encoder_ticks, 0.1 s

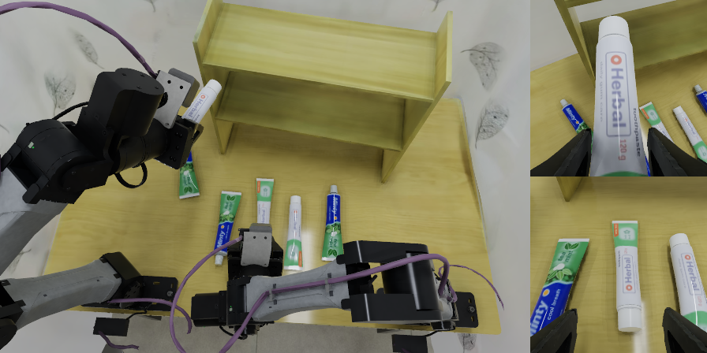R joints 95 118 73 -51 57 98, 110 45 87, 84 2 -54, 1 -100 -2, 56. L joints -40 61 80 -64 -11 -11, 229 157 349, 65 -31 -69, -43 -90 1, 37. Camera -102 2 893, 41 4 -91, 5 -100 -2
3128,3391,2882,1466,2694,3168,56,1589,2746,2963,1318,1929,1924,37

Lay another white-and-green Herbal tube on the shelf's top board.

3117,3402,2869,1489,2694,3148,56,1571,2776,3039,1312,1899,1917,30
